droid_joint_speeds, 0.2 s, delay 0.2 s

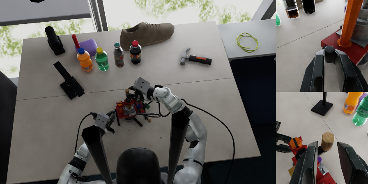R joints -79 -38 42 19 54 43 33, 394 23 199, 38 80 -47, 91 -41 3, 26. L joints -19 51 -26 -10 -45 11 -4, 347 108 79, 80 -54 -25, -56 -83 -2, 13. Camera -27 12 1047, 44 -3 -90, -8 -100 -1

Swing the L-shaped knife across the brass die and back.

[-0.08, -0.45, 0.36, 0.04, -0.67, -0.98, 1.21, 0.67, 0.00, 0.00, 0.00, 0.00, 0.00, 0.00, 0.00, 1.00]
